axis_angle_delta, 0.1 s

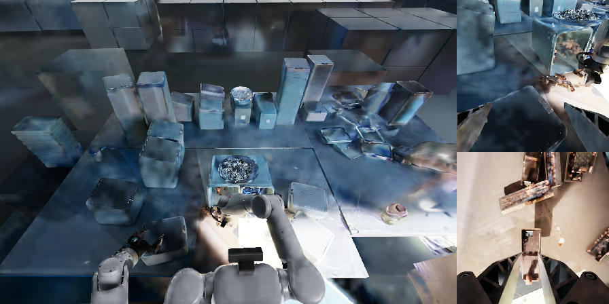R 411 44 44, 0 0 -100, 86 -52 0, 17. L 254 405 325, 77 -30 -56, -36 -93 0, 83. Camera -112 60 1269, 69 -3 -72, -5 -100 -1

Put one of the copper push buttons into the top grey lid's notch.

right position: 0.0 0.0 1.4; rotation: 0.63 -0.28 -0.73 0.1; gripper: 1.0
